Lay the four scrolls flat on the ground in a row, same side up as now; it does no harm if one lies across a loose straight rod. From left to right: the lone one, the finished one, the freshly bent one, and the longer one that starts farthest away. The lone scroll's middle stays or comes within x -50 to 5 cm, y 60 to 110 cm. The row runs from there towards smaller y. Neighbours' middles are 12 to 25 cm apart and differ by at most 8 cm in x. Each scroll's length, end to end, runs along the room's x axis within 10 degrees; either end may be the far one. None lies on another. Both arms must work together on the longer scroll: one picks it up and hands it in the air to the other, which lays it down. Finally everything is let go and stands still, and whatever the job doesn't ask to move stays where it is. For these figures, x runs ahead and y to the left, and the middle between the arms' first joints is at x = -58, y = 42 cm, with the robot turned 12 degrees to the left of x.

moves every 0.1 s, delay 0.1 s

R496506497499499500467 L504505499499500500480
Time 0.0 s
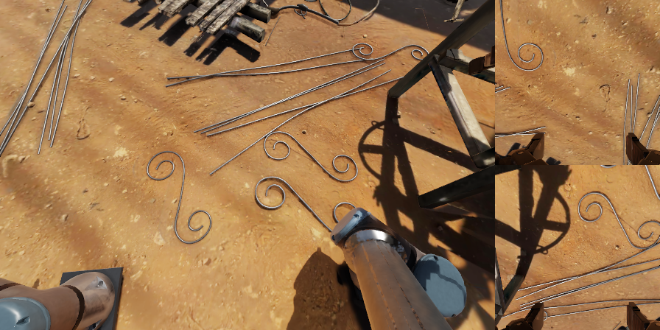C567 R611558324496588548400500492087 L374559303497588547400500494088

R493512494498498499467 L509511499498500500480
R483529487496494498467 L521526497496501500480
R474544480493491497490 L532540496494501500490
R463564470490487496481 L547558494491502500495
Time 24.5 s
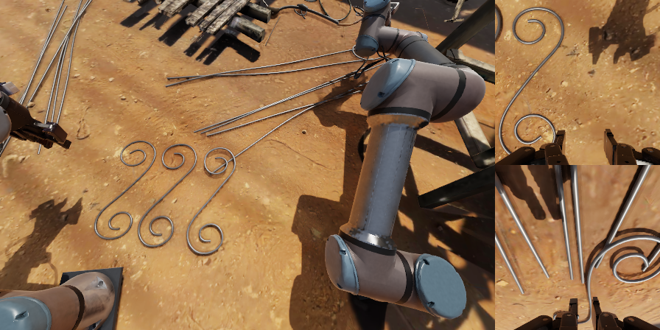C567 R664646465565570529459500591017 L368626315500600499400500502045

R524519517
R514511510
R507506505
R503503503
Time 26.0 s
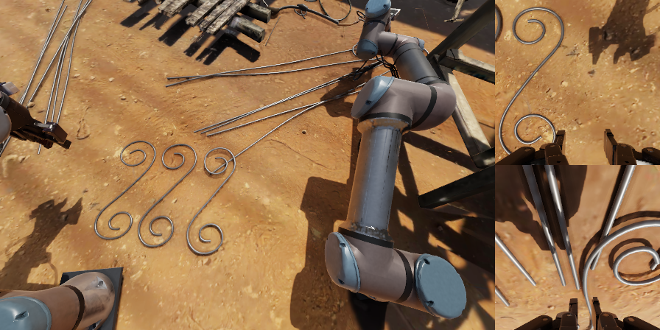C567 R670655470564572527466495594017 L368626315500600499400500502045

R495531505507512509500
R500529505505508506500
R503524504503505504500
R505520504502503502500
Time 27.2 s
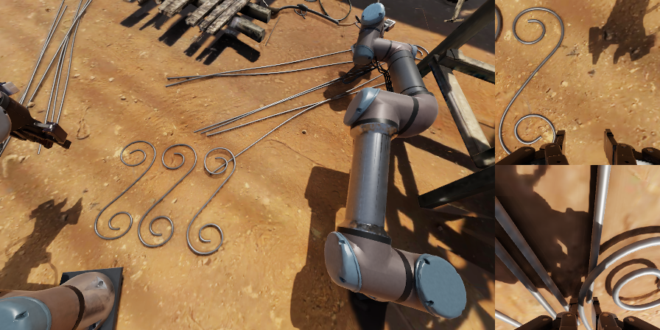C567 R670666472560576525478485596017 L368626315500600499400500502045

R500500500500500500483
hold
R500499500500500500492
R500499500500500500492
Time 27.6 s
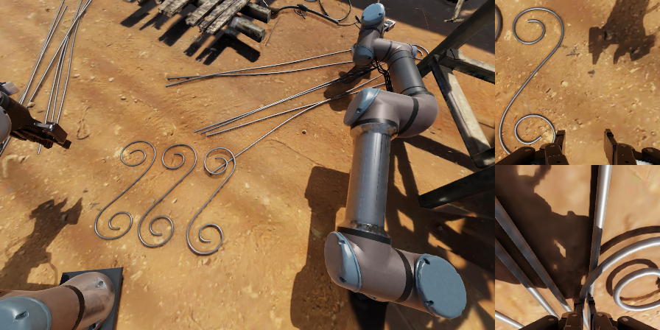C567 R670667472560576525479485596008 L368626315500600499400500502045

R499496500500500500492
R499492500
R491485498
R484479497
R468478493
R454480490500499500492
R452490489
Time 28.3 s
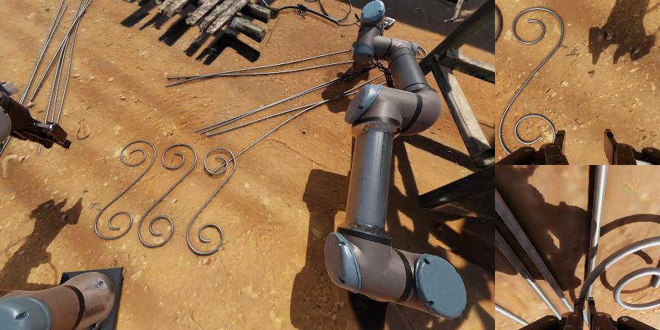C567 R665664471560576525479485597007 L368626315500600499400500502045

R453499489
R466505492
R478509495
R487505497501499499514
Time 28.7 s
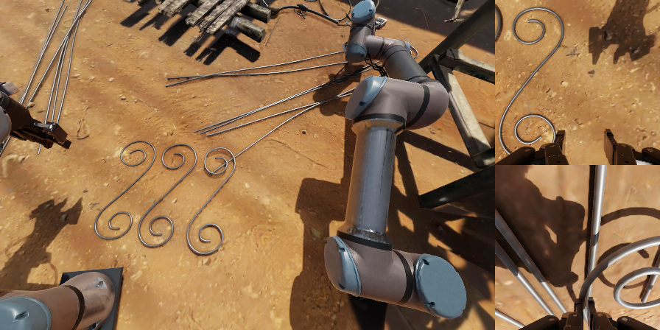C567 R656664469560576525478486596007 L368626315500600499400500502045

R493501498501499499513
R497494499501499499513
R501488500500499499513
R513483506499494494505
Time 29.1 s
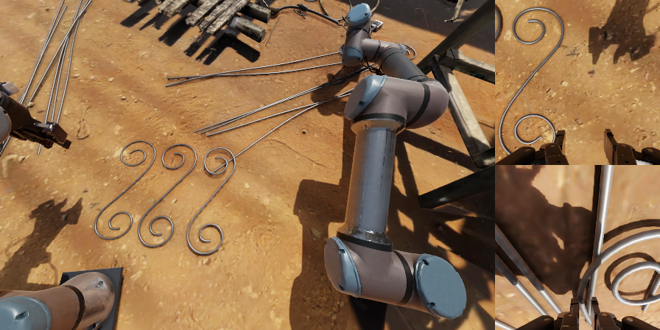C567 R654665468560576526477485596021 L368626315500600499400500502045

R525481511497489490500
R541479519496482484500
R554482525495477479500
R551487523495478480500
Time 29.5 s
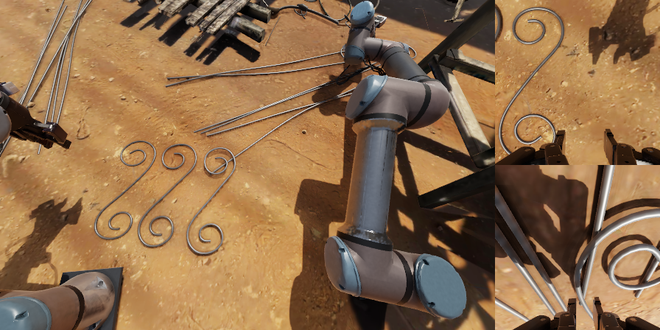C567 R659661471563572530469489594020 L368626315500600499400500502045

R546488521495481482500
R532492514496487487500
R520495508498492492500
R511497504499496495500
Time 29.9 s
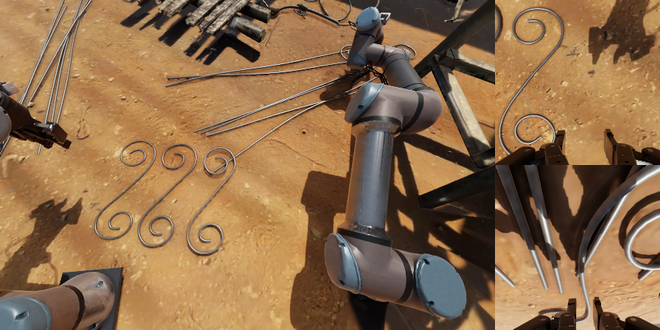C567 R670658476568563538453498588020 L368626315500600499400500502045

R505499502499498498500
R503500501
hold
hold
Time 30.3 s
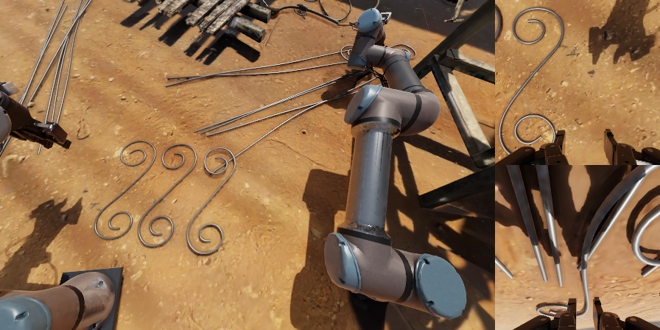C567 R672657477568562539450500587020 L368626315500600499400500502045

hold
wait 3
R501504502501498500500
R503508504501497500500
R507516508501495500500
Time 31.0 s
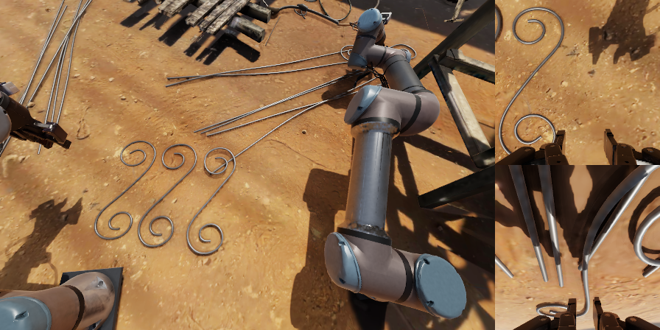C567 R672658477568562540450500586020 L368626315500600499400500502045

R511523511500493500500
R511523511500494500500
R511521510500495499500
R508517507500497499500
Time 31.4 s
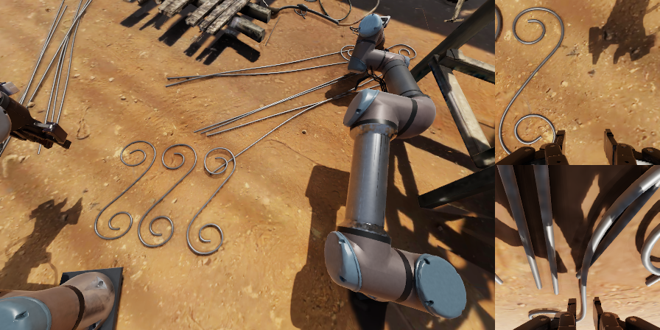C567 R674662479566562542446500584020 L368626315500600499400500502045

R506513505
R503508503
R502505502
R501502501
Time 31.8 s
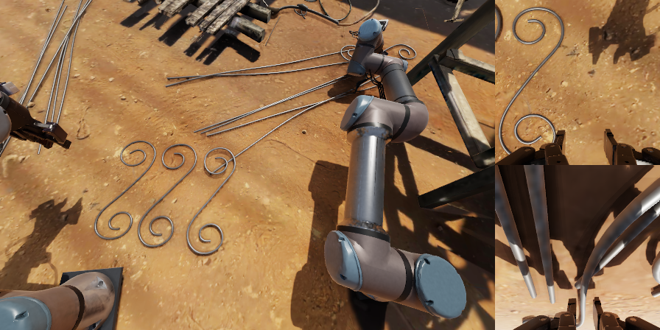C567 R676666480566561544444500583020 L368626315500600499400500502045

hold
R500500500500500500480
R500500500500500500480
R500500500500500500480
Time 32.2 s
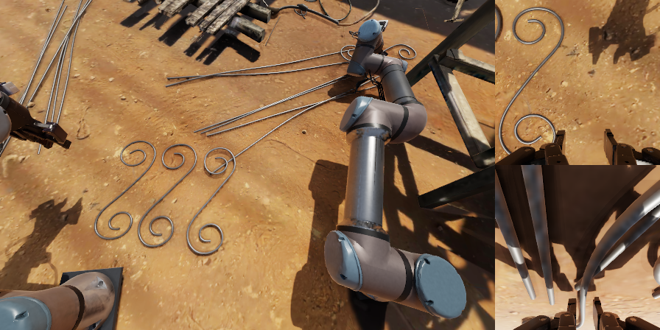C567 R676666481566561544444500583020 L368626315500600499400500502045

hold
R500500500500500500493
R500500500500500500493
R499496499500500500493 L505500502
R498493498 L509500504500498499500
R494483496 L521500509499495499500
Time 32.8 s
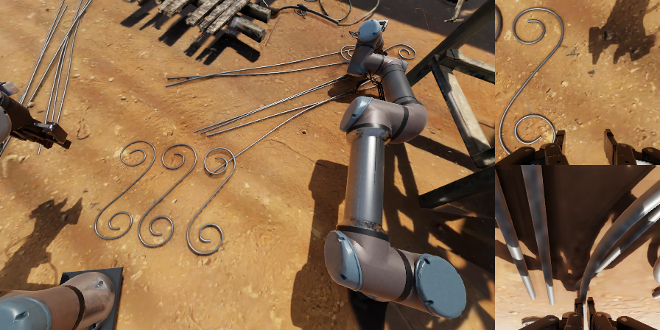C567 R676666480566561544444500583006 L368626315500600499400500502045

R490473494 L532500515498493498500
R478463491501498500493 L547500522497490498500
R466455488501496500493 L558500527495487497500
R448457484501492500493 L567500531495485497500
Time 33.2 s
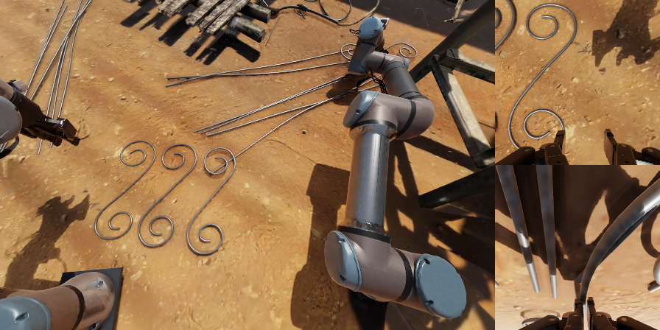C567 R674662479565562544444501583006 L375626318501600498400501497045

R432461481501489500493 L572500533494484497500
R417467478501486500493 L575501535494483497500
R407471475501483500493 L577501535494483497500
R401476469501480500493 L578501535494483497500
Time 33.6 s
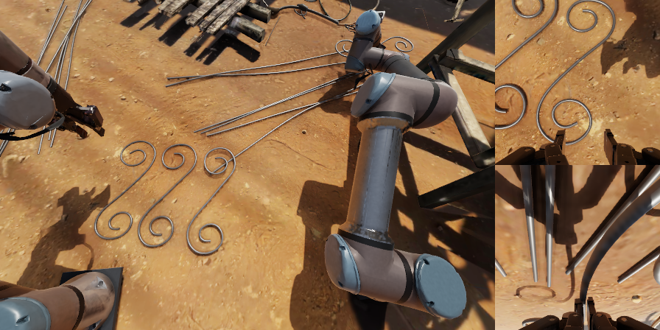C567 R660654475562562549438501578006 L391626326504600494401503484045

R398478463501477500493 L578501535494483497500
R398481453500472500493 L578501535494483497500
R399483444500469500493 L578501536494483497500
R400485435501465499493 L578501536494483497500
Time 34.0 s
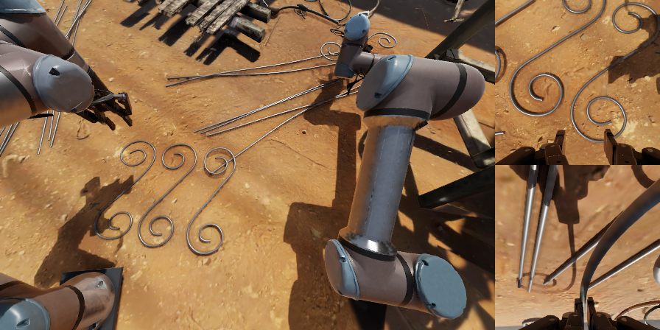C567 R636650467551562559424500565006 L409627334508599490405505470045

R401486428501462499493 L578501536494483496500
R402487424501460499493 L578501535494483496500
R402487421501459500493 L578501535494483496500
R402487420501459500493 L578501535494483497500
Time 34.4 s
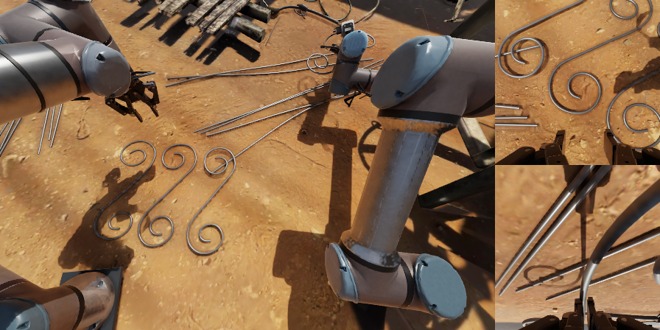C567 R612648451531562572408501539006 L428627343513598487410506456045

R402488419501459500493 L578501536494483497500
R402488419501459500493 L578501536494483497500
R402488419501459500493 L578501536494483497500
R402488419501458500493 L578501536494482497500
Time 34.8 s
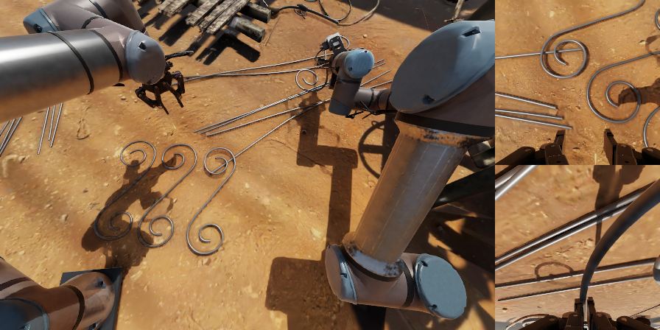C567 R589646432505562578400500506006 L446627352517597484418506444045

R403488419501458500493 L578501535494482497500
R403488418501458500493 L577501535494482497500
R403489418501459500493 L577501535494483496500
R403489418501459500493 L577501535494483496500
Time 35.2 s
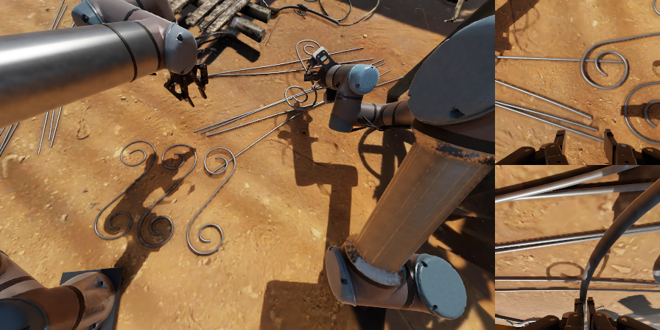C567 R566644412478562575404500472006 L465627360522596482427505432045

R403489417501459500493 L578501536494483496500
R404490417501459500493 L578501535494483496500
R404490417501459500493 L577501535494483497500
R412490424501462500493 L571501532494484497500
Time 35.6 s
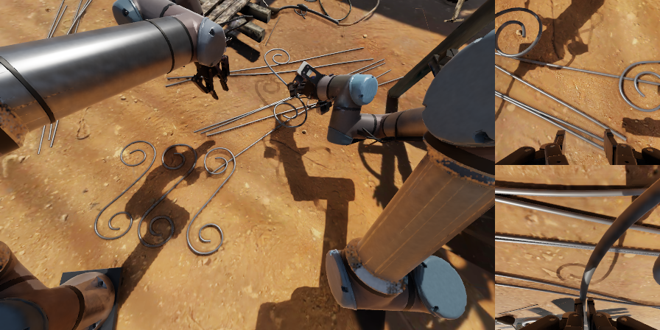C567 R543642393454562563419501441006 L483627369528594481438503422045

R420491430501465500493 L565501530494486497500
R437492444501472500493 L552501523495489498500
R451493457501479500493 L540501518497491498500
R468495472500486500493 L526501511498494499500
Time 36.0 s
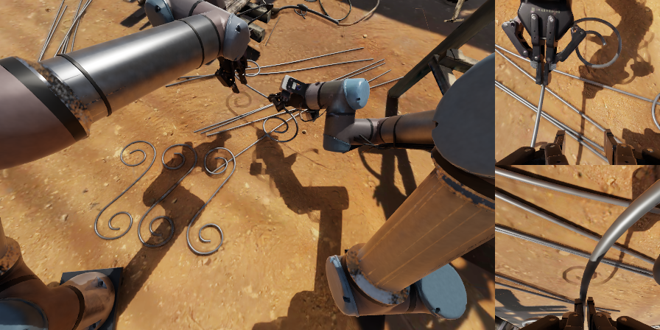C567 R524641376438562548440501420006 L499628376533593481447501415045

R481496483500492500493 L516501507499497499500
R489497490500495500493 L509501503
R494497495 L505500502
R497497497 L502500501
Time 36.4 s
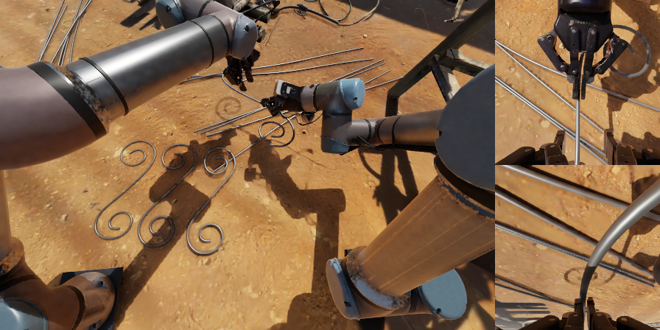C567 R518640371434562542447501415006 L503628379534592481451500413045

R498497498 L501500500
R499497499
hold
hold
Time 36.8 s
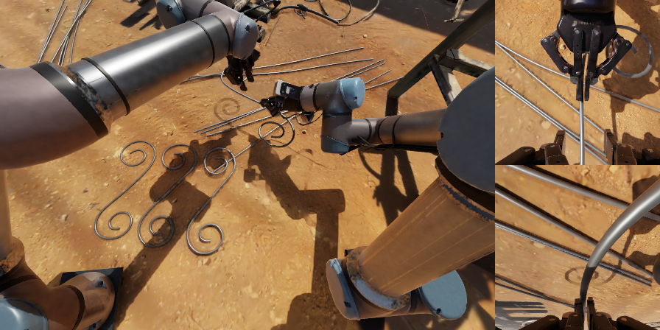C567 R518639371433562541448501415006 L504628379534592481451500413045

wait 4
L502506499
L504512497
L510525495501499500500
L514536492
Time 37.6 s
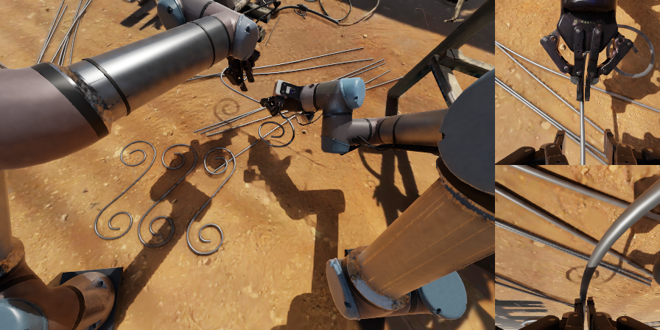C567 R518639370433562541448501415006 L504629378534592481451500413045

L515539492501499499500
L514538492
L511530494
L508523495
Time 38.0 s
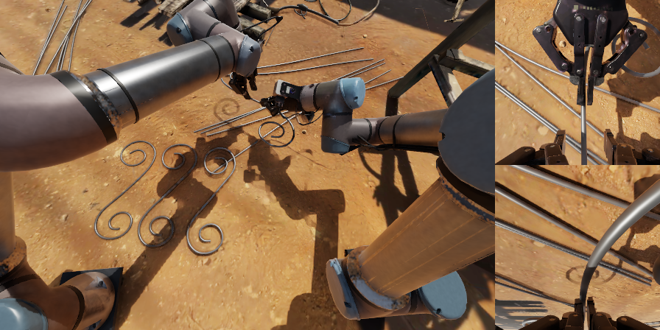C567 R518639370433562541448501415006 L508637377535592482451501413045

L505514497500499500460
L503509498500499500460
L502505499500499500460
L501503500
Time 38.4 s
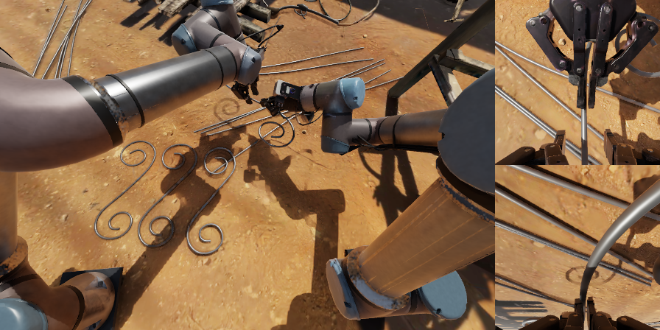C567 R518639370433562541448501415006 L509641376535592482452502412038

L500502500500500500470
L500502500500500500485
L500501500500500500493
L500501500500500500493
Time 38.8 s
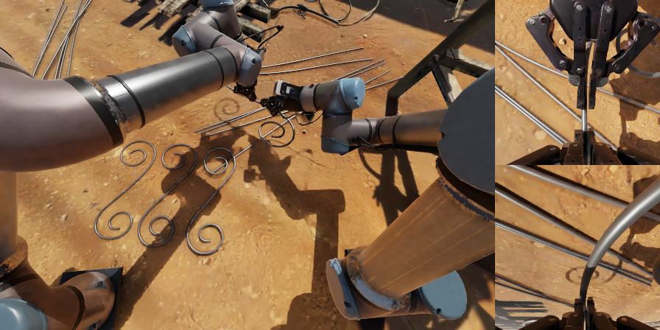C567 R518639370433562541448501415006 L510641376536592482452502412008

R500500500500500500533 L499501500500500500493
R500500500500500500533
R503497498500500500533
R506493496500500500533
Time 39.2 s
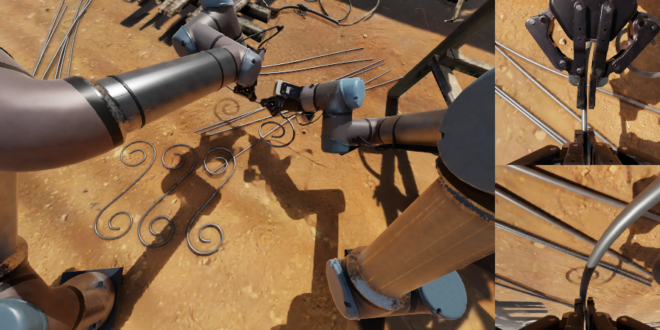C567 R518639370433562541448501415012 L509642376536592482452502412007

R518485491500500500522
R528477487500500500507
R547469489 L501499494500502500493
R562463492 L501500487500503500493
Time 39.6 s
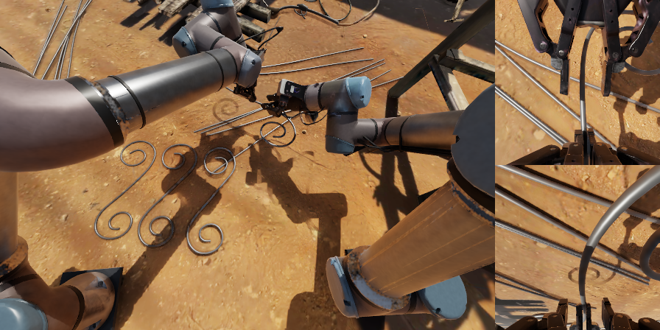C567 R521636369433562541448501415039 L509642376535592482452502412007

R576459497 L503501468500508500493
R585458501 L505501450500512500493
R576463502 L506504427500517500493
R565470502 L507506409500521500493
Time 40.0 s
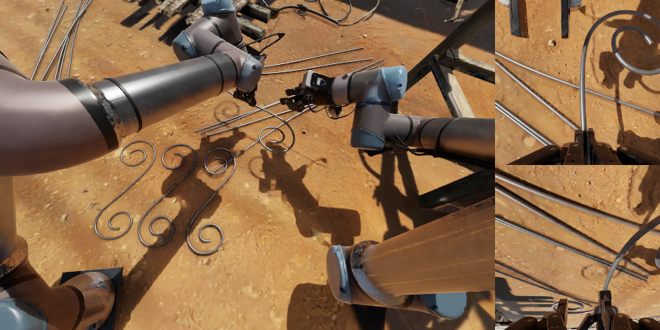C567 R538627368433562541448501415040 L510643369534592480447501415007

R544479501 L508507396500524500493
R527487501 L508508388500525500493
R515492501 L508509384500526500493
R507496501 L508509382500527501493
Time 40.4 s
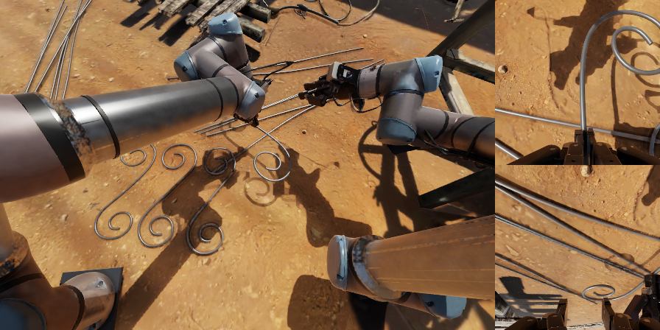C567 R550622369433562541448501415040 L512645346529592474432501426007

R503498500 L508510381500527501493
R502499500 L507510381500527501493
L507514387500525501493
L506517393500523500493
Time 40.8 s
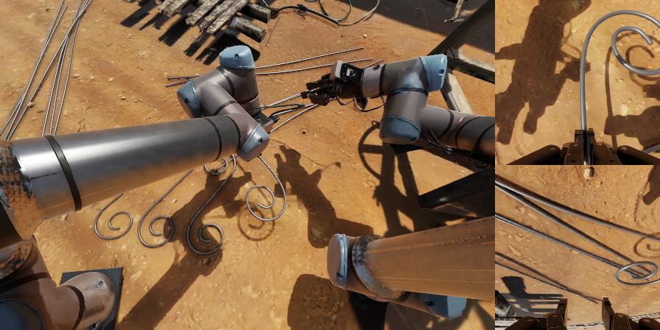C567 R551621369433562541448501415040 L514648318522592468418500443007

L505522409500519500493
L504525424500515500493
L503523445500510500493
L502521462500506500493
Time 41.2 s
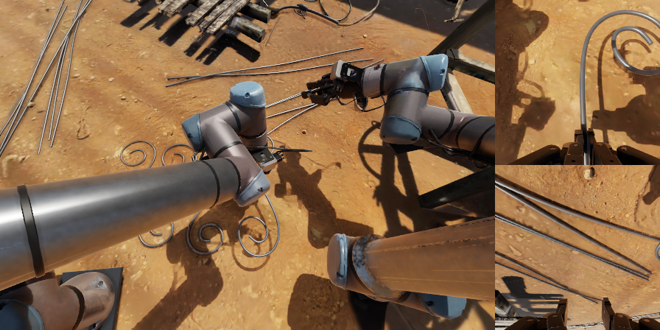C567 R552621369433562541448501415040 L515653295516592465410500457007

L502514477500503500493
L501509487
L501505493
L501503497
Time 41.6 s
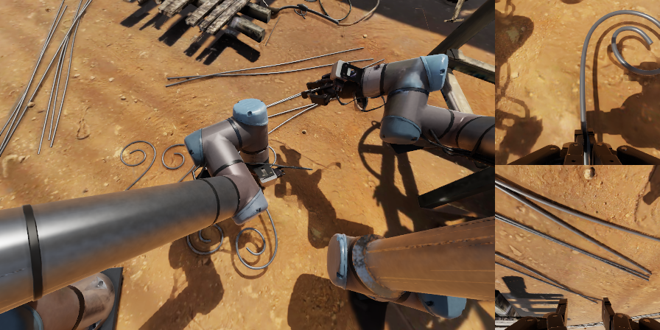C567 R552621369433562542448501415040 L515657288515592464408500461007

L500502498
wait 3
L501505500500502500493
L501510500500503499493
L501517500500505499493
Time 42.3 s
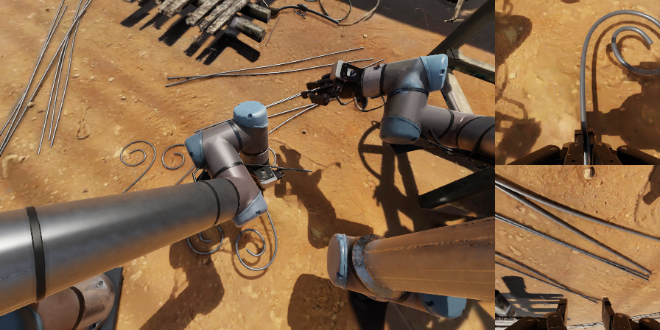C567 R552621369433562541448501415040 L515658287515592464408499461007

L502523500500506499493
L501521500500505499493
L501517500500503499493
L501511500500502499529
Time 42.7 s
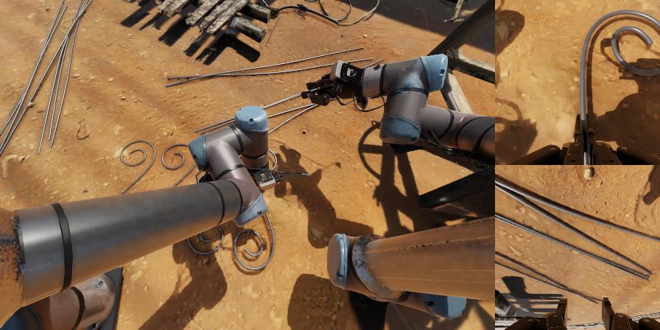C567 R552621369433562541448501415040 L516663287514592463406500465007

L501506500500501500529
L500503500500501500529
L500501500500500500529
L500500501500500500517
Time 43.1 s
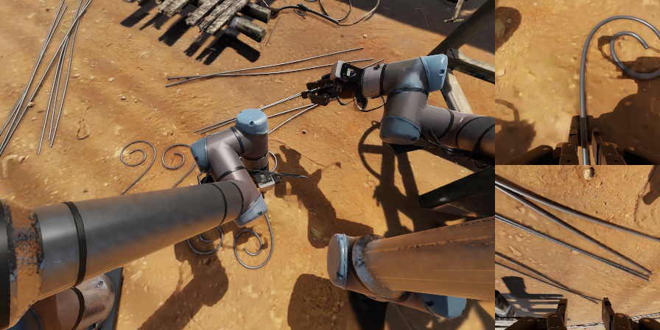C567 R552621369433562541448501415040 L516665287514592463406500466026

hold
hold
hold
L500494501500500500524
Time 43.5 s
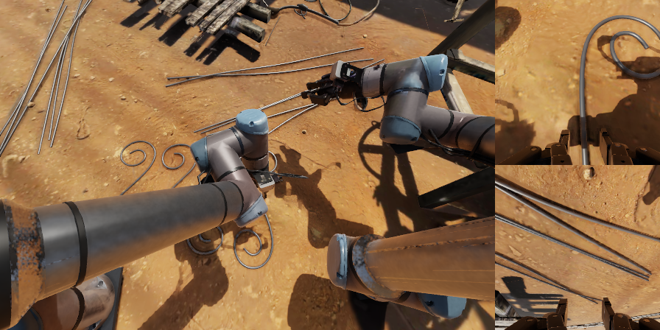C567 R552621369433562541448501415040 L516665287514592463406500466036

L500489501500500500525
L500473500500500500525
L501458501500500500524
L501439500500500500510
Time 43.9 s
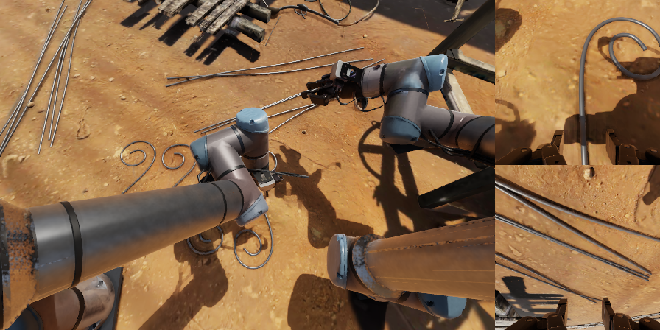C567 R552621369433562541448501415040 L516663287513592463406500466055

L501425500
L500422500
L500423500
L500437500
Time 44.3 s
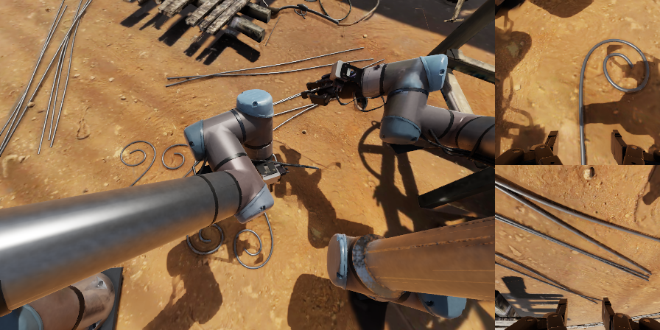C567 R552621369433562541448501415040 L516647287513592463406499466060

L500450500
L500466500
L500479500
L500488500
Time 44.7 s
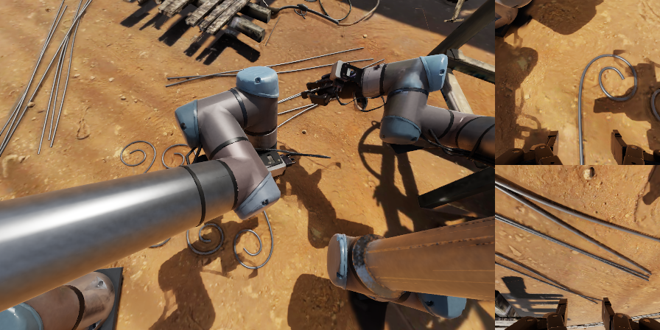C567 R552621369433562541448501415040 L516635287513592463406499466060

L500493500
L500496500
L500497500
hold
